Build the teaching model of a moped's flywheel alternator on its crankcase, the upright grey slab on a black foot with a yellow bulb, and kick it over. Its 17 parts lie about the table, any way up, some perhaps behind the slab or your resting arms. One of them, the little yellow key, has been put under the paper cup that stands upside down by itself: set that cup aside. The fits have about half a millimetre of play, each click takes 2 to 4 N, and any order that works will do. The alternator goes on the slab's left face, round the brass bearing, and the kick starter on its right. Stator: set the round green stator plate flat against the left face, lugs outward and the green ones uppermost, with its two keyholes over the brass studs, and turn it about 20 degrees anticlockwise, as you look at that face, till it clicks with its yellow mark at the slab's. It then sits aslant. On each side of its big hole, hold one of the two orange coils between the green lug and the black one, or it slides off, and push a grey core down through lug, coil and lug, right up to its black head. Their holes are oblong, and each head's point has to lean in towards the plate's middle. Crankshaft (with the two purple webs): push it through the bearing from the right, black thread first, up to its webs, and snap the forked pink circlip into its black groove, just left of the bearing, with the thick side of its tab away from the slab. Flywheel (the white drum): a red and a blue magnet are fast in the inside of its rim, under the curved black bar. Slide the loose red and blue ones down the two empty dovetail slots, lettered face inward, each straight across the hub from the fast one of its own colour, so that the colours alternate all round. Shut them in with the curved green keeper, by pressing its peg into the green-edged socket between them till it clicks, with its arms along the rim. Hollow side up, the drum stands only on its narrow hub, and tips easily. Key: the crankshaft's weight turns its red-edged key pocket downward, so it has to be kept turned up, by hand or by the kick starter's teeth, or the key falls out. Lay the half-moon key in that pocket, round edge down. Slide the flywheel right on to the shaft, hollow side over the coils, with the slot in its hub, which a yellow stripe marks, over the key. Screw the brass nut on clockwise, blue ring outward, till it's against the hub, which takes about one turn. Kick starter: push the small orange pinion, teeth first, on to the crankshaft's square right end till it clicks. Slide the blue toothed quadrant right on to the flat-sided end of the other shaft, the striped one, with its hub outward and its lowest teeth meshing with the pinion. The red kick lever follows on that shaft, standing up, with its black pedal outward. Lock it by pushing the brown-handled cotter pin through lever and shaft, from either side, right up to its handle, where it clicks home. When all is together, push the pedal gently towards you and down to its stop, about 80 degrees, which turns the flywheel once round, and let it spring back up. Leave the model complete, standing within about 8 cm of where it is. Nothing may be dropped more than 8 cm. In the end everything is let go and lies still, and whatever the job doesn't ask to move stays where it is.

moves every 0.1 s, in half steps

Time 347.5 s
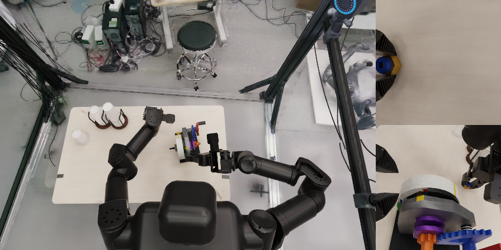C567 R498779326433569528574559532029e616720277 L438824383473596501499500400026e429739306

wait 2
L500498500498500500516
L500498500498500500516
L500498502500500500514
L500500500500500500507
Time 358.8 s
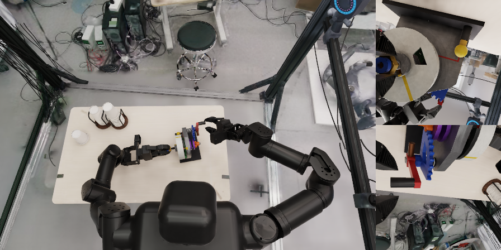C567 R523773368441566547488435575036e617706282 L473799342599499515495403525026e402753277

L506500500e490492503
L506500500e488490505
L504502498
L506500500
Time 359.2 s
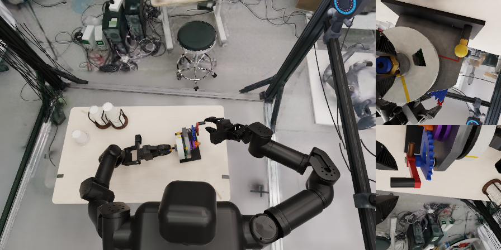C567 R523773368441566547488435575036e617706282 L474799342599499515495403525026e401752278

L506500500
L506500500
L506500500
L506500500
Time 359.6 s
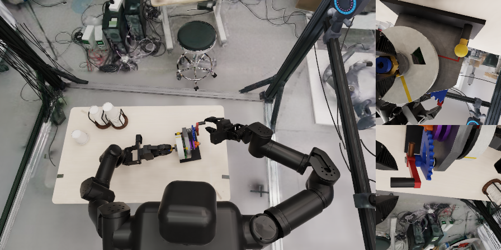C567 R523773368441566547488435575036e617706282 L475799342599499515495403525026e401752278

L506500500e492492504
L506500500e492490506
L504502498
hold
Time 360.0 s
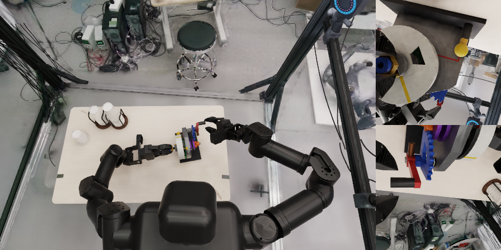C567 R523773368441566547488435575036e617706282 L476799343599498515495403525026e400751278

hold
hold
hold
L500500500
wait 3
L500500500540500506490
L500500500579498512490
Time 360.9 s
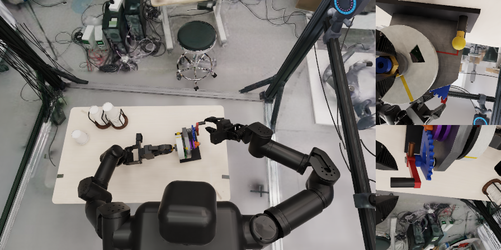C567 R523773368441566547488435575036e617706282 L476798343599498515497400506026e398751275

L500500498593498515490
L498500496593498513490
L498500496593498513490
L498502496593498515490
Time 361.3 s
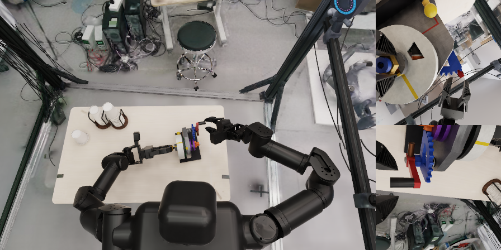C567 R523773368441566547488435575036e617706282 L476798343599498515508420441026e395753265

L500502496591498515490
L504500498591498513490e536534472
L506502498592498511490e551538483
L502502500592496511490
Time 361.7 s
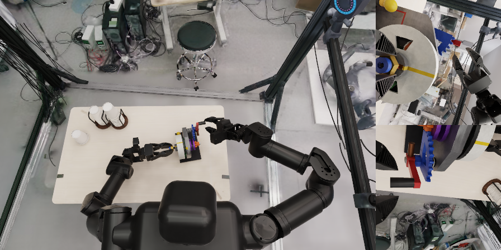C567 R523773368441566547488435575036e617706282 L476798343599499515514477404026e402759262

L500502500591498513490
L498502502591498513490
L498502504552498507490
L498502504514498503490
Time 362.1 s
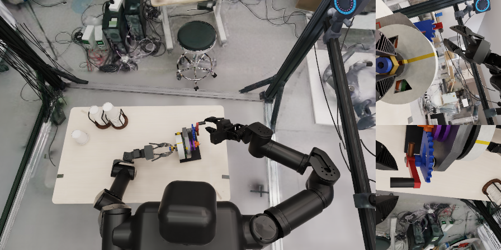C567 R523773368441566547488435575036e617706282 L477799343599498515515526405026e412763267

hold
hold
L500500500
hold
